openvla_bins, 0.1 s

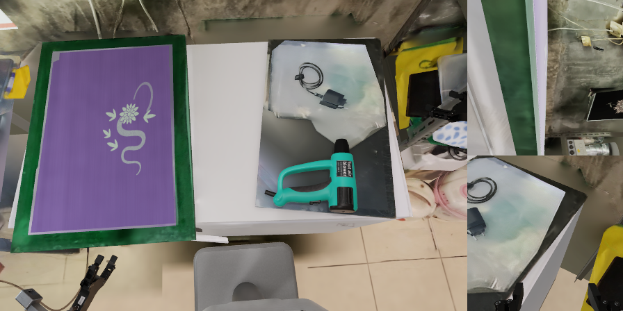R 554 -142 778, -35 -48 81, 88 -47 10, 70. L -332 273 763, 41 -86 29, -1 -32 -95, 70. Camera 854, 0 -32 -95

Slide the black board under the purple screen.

128 128 128 128 128 128 255 128 128 132 128 128 127 255
